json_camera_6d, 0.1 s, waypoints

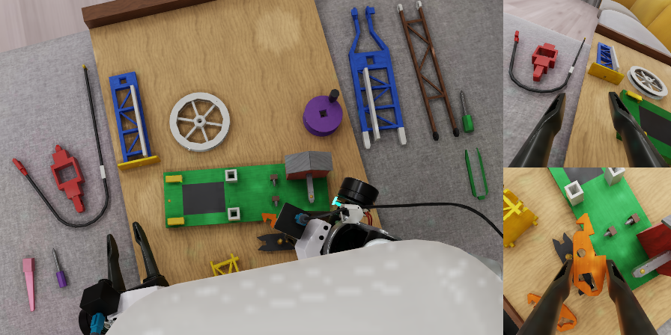R 60 79 709, -46 -10 88, 42 -90 11, 28. L -171 93 723, -28 -87 40, 86 -41 -29, 38. Camera 781, 0 -20 -98
{"right": {"position": [0.060, 0.079, 0.709], "rotation": [-0.784, -0.425, -0.454, 0.422, -0.900, 0.114], "gripper": 0.028}, "left": {"position": [-0.171, 0.093, 0.723], "rotation": [-0.420, -0.265, -0.868, 0.863, -0.413, -0.291], "gripper": 0.038}}

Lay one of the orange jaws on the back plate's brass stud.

{"right": {"position": [0.056, 0.094, 0.728], "rotation": [-0.844, -0.281, -0.457, 0.220, -0.958, 0.184], "gripper": 0.000}, "left": {"position": [-0.171, 0.093, 0.723], "rotation": [-0.420, -0.265, -0.868, 0.863, -0.413, -0.291], "gripper": 0.038}}
